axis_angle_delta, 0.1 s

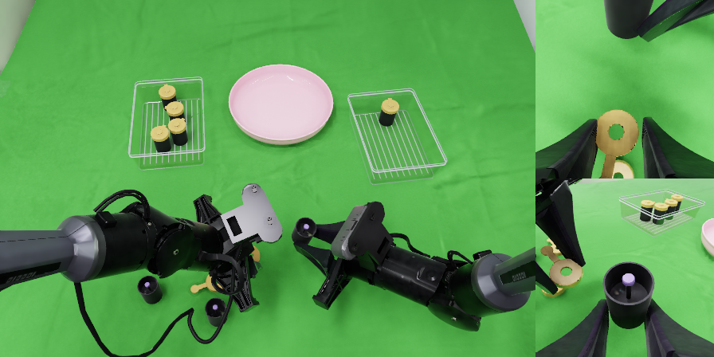R 329 -61 89, 48 81 -35, 87 -48 7, 26. L 303 20 76, 36 -39 -85, -87 -47 -16, 32. Camera 9 -25 688, 57 4 -82, 6 -100 0

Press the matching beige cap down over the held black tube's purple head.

right position: -3.8 4.1 0.0; rotation: -0.05 0.12 0.99 8.3; gripper: 1.3
left position: -1.4 0.8 3.2; rotation: 0.14 0.23 -0.96 19.6; gripper: 1.8
